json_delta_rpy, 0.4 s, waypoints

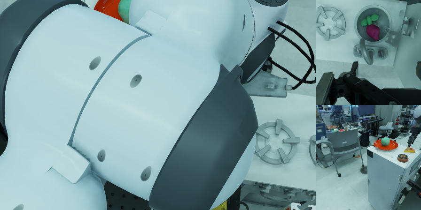R 523 -226 356, 2 2 -100, -14 99 1, 88. Camera 82 -135 1210, 38 7 -92, 17 -98 0

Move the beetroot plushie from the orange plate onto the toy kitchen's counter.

{"arm": {"position": {"x": -8.9, "y": -0.9, "z": 2.8}, "rotation": {"roll": -0.7, "pitch": 1.8, "yaw": 0.1}}}
